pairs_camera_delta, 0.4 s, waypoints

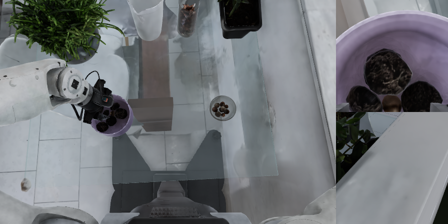R 516 -295 523, -40 -58 71, 87 -49 10, 79. L -214 -12 770, 25 28 93, -26 94 -21, 51. Camera 855, 0 -22 -97

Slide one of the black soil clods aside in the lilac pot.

R: grip=+1 | L: position x=+25 y=+14 z=+53 rotation rx=-1.0 ry=+3.0 rz=-1.0 grip=+1
